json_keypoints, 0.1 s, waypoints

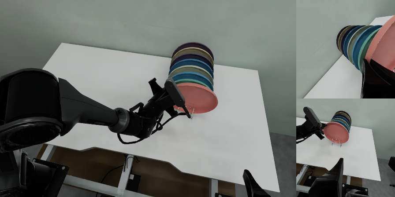R 84 -280 321, 81 6 -59, 14 -99 9, 100. L 352 -71 196, 86 -40 -30, -50 -65 -58, 4. Camera 22 -36 661, 50 9 -86, 17 -99 0
{"right": {"points": [-13.5, -287.8, 390.8, 75.2, -221.2, 315.4, 91.8, -339.4, 325.8]}, "left": {"points": [248.5, -23.0, 232.0, 346.2, -78.8, 188.5, 358.4, -63.0, 202.6]}}

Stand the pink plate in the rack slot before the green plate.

{"left": {"points": [247.9, -19.8, 206.5, 346.7, -72.9, 162.8, 356.8, -60.0, 174.3]}}
